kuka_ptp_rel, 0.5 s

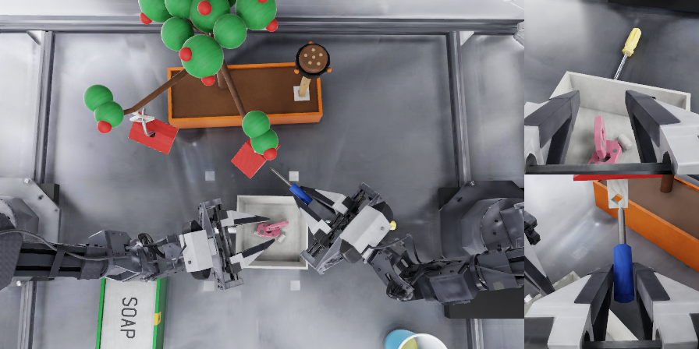R joints 18 -3 51 82 -56 -46, 58 -84 173, 62 70 -35, 75 -66 0, 13. L joints -11 21 42 -31 -54 14, 1 -26 104, 26 -94 -24, -96 -26 0, 32. Camera -6 -5 883, 14 -2 -99, 0 -100 2

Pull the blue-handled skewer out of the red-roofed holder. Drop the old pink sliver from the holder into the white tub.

R: GRIP(0.6)
L: PTP_REL {A1 0.07, A2 -0.03, A3 0.18, A4 0.03, A5 -0.07, A6 0.19}
L: GRIP(39.9)
